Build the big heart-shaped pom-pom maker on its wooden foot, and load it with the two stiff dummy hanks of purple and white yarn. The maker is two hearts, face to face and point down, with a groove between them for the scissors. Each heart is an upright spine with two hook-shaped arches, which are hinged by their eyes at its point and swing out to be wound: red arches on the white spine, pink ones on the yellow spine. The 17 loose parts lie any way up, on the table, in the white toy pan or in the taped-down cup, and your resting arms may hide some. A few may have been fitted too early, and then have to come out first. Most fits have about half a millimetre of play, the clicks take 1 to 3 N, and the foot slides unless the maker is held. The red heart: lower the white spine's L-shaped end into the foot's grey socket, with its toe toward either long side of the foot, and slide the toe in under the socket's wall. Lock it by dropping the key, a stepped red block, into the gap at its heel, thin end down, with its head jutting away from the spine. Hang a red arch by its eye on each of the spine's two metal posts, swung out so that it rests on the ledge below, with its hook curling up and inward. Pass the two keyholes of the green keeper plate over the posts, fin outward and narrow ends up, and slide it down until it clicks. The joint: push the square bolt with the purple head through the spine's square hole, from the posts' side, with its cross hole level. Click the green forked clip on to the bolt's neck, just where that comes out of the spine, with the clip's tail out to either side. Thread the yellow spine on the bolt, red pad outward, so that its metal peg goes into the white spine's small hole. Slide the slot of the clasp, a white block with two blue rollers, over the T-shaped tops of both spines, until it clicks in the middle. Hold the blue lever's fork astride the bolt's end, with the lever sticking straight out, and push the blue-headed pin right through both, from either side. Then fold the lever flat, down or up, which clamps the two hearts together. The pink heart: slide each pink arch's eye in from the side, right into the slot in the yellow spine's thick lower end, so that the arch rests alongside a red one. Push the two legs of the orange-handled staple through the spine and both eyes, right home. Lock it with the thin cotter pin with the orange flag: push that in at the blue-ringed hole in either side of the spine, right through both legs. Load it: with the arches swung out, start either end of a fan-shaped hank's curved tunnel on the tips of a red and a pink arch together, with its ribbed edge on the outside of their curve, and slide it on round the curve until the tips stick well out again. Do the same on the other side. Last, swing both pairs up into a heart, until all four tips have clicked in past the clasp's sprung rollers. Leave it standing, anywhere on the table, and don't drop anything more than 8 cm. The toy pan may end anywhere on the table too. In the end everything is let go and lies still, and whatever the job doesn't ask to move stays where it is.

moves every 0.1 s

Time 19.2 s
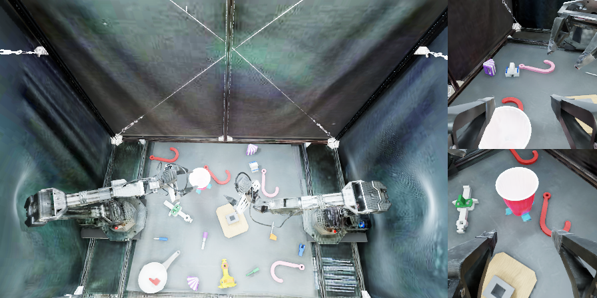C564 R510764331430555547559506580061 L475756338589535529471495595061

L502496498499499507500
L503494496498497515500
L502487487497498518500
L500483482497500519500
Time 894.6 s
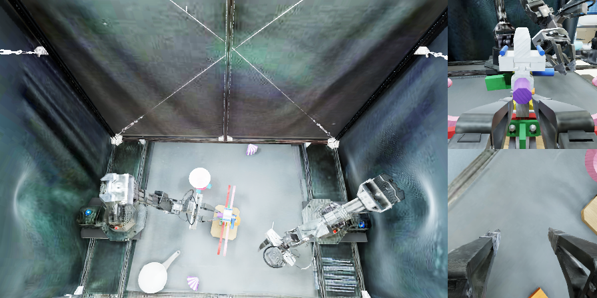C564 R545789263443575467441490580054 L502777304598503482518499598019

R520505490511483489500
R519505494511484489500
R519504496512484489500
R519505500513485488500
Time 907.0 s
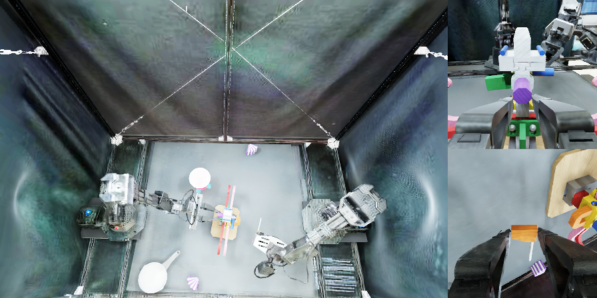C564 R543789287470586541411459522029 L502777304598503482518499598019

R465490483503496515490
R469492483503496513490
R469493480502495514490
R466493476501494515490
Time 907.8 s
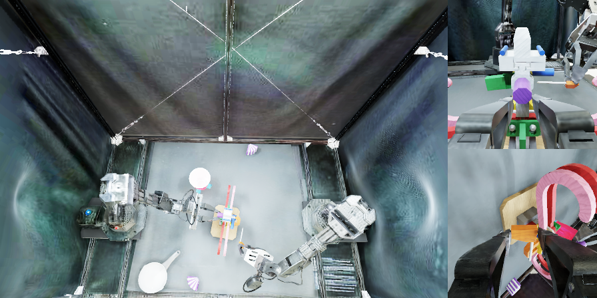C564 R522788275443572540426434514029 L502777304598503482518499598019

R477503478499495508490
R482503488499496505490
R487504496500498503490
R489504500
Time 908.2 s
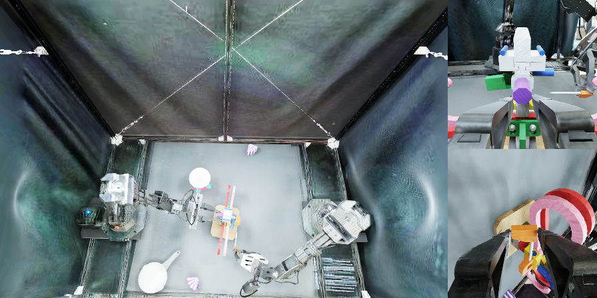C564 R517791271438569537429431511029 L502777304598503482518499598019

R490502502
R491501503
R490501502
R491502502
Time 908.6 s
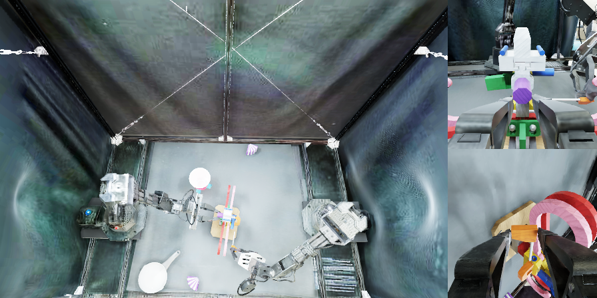C564 R515793272438569538429431510029 L502777304598503482518499598019

R491501503
R493499502
R495497500
R496496498
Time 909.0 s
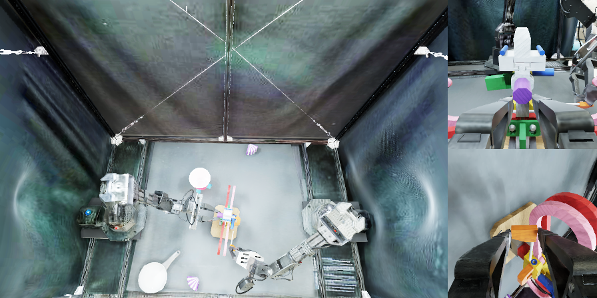C564 R514794273438569538429431511029 L502777304598503482518499598019

R497496498
R497497499
R497496499
R497496499
R497496498
R497496499
R497496499
R497496498
R497496499
R497496499
R498496499
R496496502499500506490
R495497505500500509490
R496498507501499510490
R497499509502499510490
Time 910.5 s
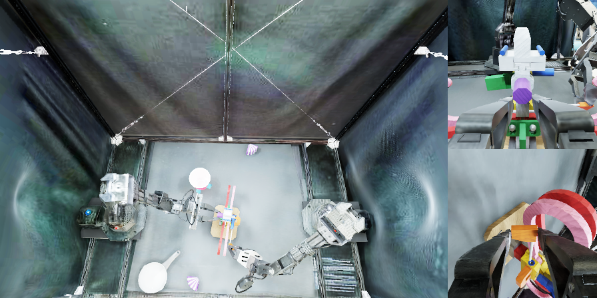C564 R512793275432563537436424512029 L502777304598503482518499598019

R498499508503499511490
R498499509503500511490
R499498506502499507490
R500499503502499503490
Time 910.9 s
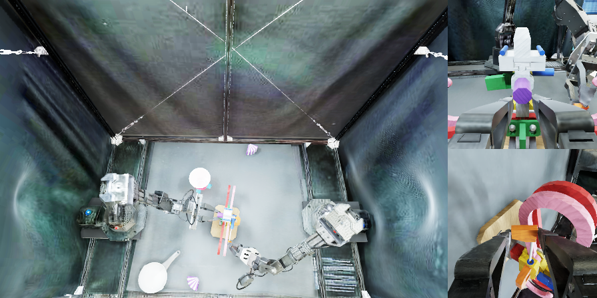C564 R511794277426555539445417510029 L502777304598503482518499598019

hold
hold
hold
hold
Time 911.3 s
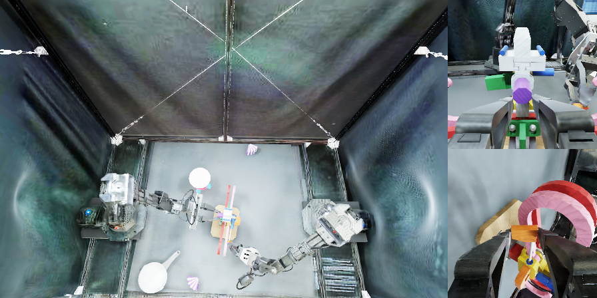C564 R511793277425554539445417510029 L502777304598503482518499598019

hold
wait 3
R500499501
R501499503
R501499505
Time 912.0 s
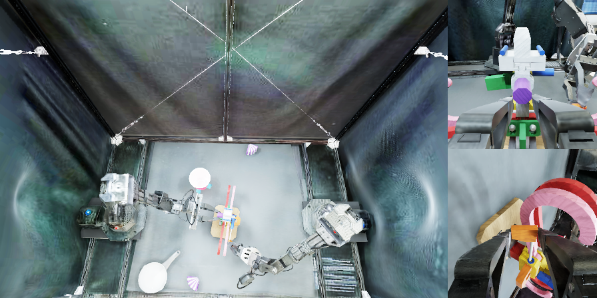C564 R512794278425554539445417509029 L502777304598503482518499598019

R500498506
R499496507
R499496509
R499496509
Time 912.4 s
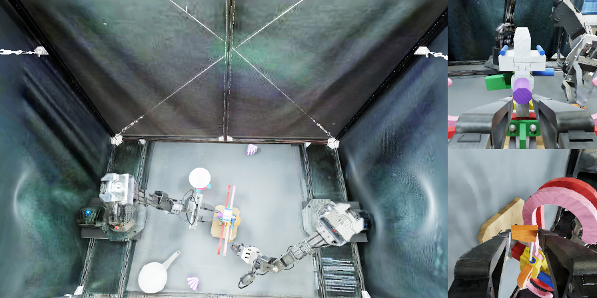C564 R512794278425554538444417508029 L502777304598503483518499598019

R499496508
R499496509
R498496508
R499496508
R499496508
R498496508
R498496508
R498496508
R499496508
R498496508
R498496508
R499497509
R498496508
R497495506
R496494506
R496493505
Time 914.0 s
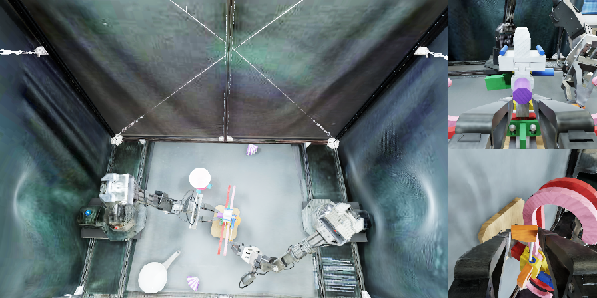C564 R513794278425554538444417508029 L502777304598503483517500598019

R496493505
R496494506
R496494506
R496495505
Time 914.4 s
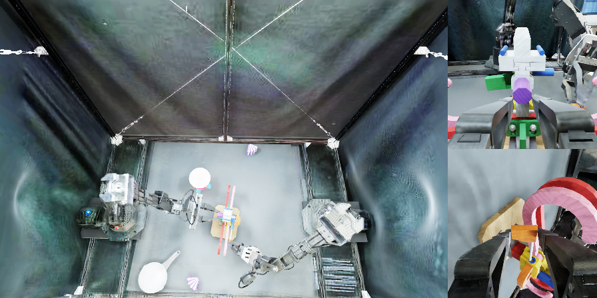C564 R512794278425554538444417508029 L502777304598503483517500598019

R497495506
R497495505
R497495505
R497495505
R497495505
R497495505
R497495505
R497495505
R498497503
R499499499
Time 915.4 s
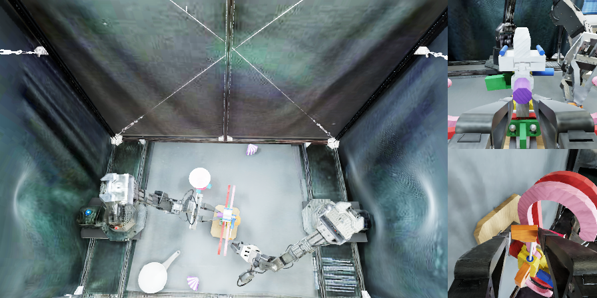C564 R512793280426554539445417510029 L502777304598503483517500598019

R499498499
R499498497
R499499496
R499499496
R499499496
R499499496
R499499496
R499499496
R499499496
R499499496
R500499499
R500499501
R501499503
R502499506
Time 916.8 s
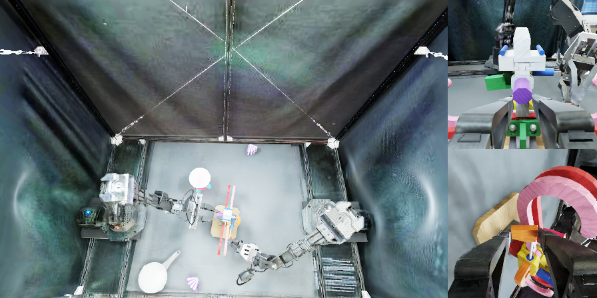C564 R512793282426554540445417510029 L502777304598503482518499598019

R502499508
R502499508
R501499505
hold
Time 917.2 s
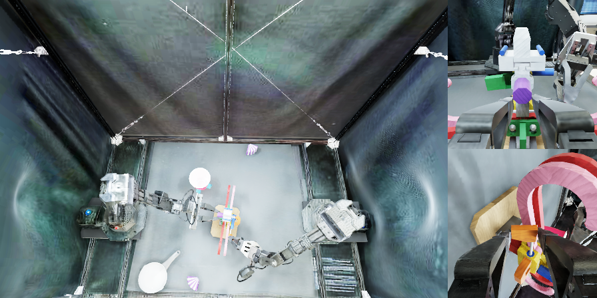C564 R512793284426554540445417510029 L502777304598503482518499598019

hold
hold
hold
hold
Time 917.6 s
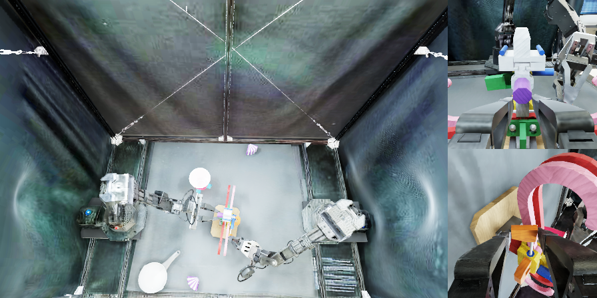C564 R512793284426554539445417510029 L502777304598503482518499598019

hold
hold
R500499502
R501499504
R501499507
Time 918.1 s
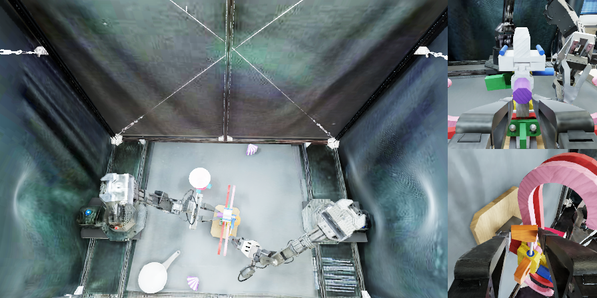C564 R513793284425554538445417509029 L502777304598503483518499598019

R501499510
R501500511
R501500511
R501499508
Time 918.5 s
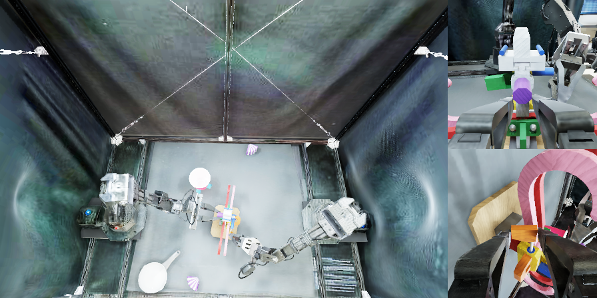C564 R513793287425554538445417509029 L502777304598503483517499598019

R501500505
R501500503
R500500503
R500499503
R500499503
R500499503
R500499503
R500499503
R500499503
R500500503
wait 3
R500500504
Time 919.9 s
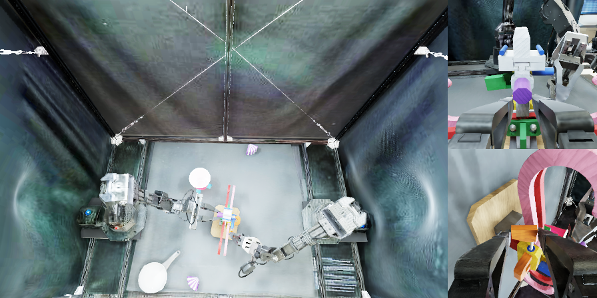C564 R513793288425554538445417509029 L502777305598503483517499598019

R501499507
R502500509
R501499509
R501499508
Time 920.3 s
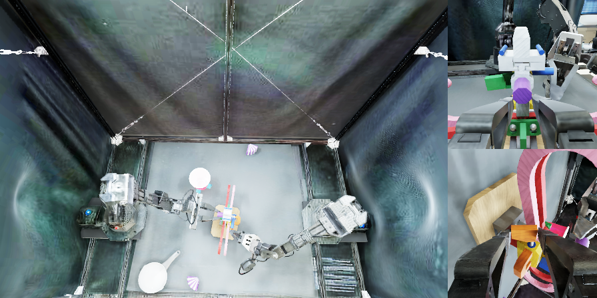C564 R514793291425554539445417510029 L502777305598503483517499599019

R502500508
R501499506
R500500503
hold
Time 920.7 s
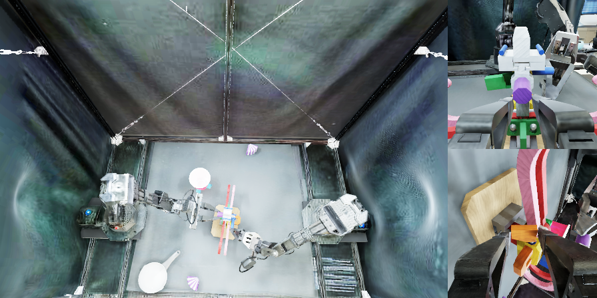C564 R514793292425554539445417510029 L502778305598503483517499599019

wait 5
R500500501
R500499503
R501499505
R501499506
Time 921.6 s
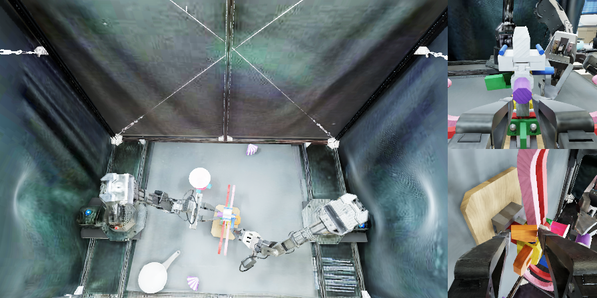C564 R514793293425554539445417509029 L502778305598503483517499599019

R501499504
R500499502
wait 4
R500500502 L500500497
L500499498
L500500498
L500500497
L500500498
L501498498
L500499498
L500500498
R502500501 L500499498
R504501501 L501499498
